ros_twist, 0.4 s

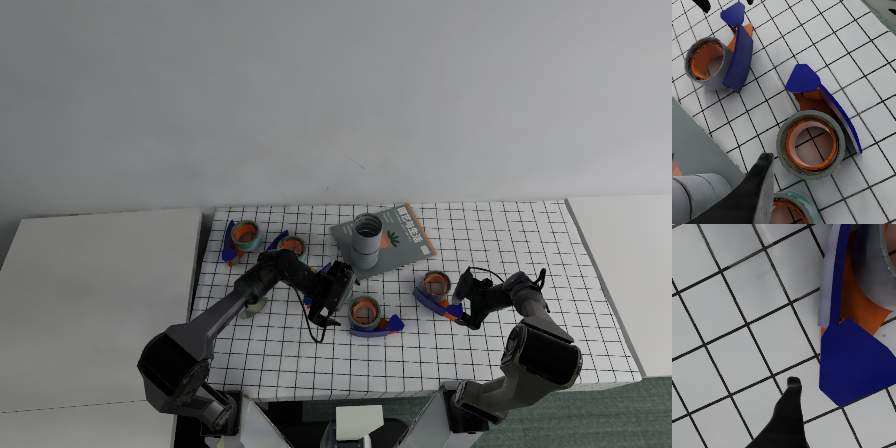R 240 -336 70, 14 27 -95, 88 -48 -1, 72. L 212 -8 215, -7 -64 -77, -84 46 -30, 97. Camera -95 20 1066, 52 -1 -85, -1 -100 0

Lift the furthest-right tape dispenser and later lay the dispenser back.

right_twist: {linear: {x: 0.012, y: 0.018, z: -0.060}, angular: {x: 0.00, y: 0.00, z: 0.00}}
right_gripper: {position: 0.073}
left_twist: {linear: {x: 0.000, y: 0.000, z: 0.000}, angular: {x: 0.00, y: 0.00, z: 0.00}}
left_gripper: {position: 0.098}
